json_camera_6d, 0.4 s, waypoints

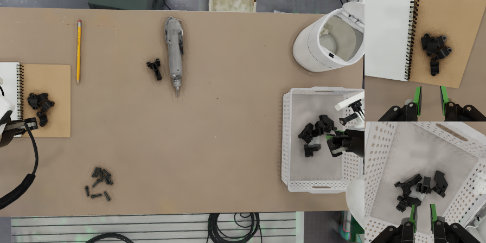R 414 42 734, -6 -5 100, 90 -43 3, 24. L -401 14 693, -5 -5 100, 98 -20 4, 31. Camera 803, 6 5 -100
{"right": {"position": [0.414, 0.042, 0.734], "rotation": [-0.432, -0.900, -0.068, 0.900, -0.434, 0.032], "gripper": 0.024}, "left": {"position": [-0.401, 0.014, 0.693], "rotation": [-0.198, -0.979, -0.057, 0.979, -0.200, 0.040], "gripper": 0.031}}

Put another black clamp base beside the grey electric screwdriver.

{"right": {"position": [0.412, 0.051, 0.734], "rotation": [-0.036, -0.998, -0.050, 0.998, -0.039, 0.057], "gripper": 0.030}, "left": {"position": [-0.401, 0.014, 0.693], "rotation": [-0.197, -0.979, -0.059, 0.979, -0.199, 0.041], "gripper": 0.031}}
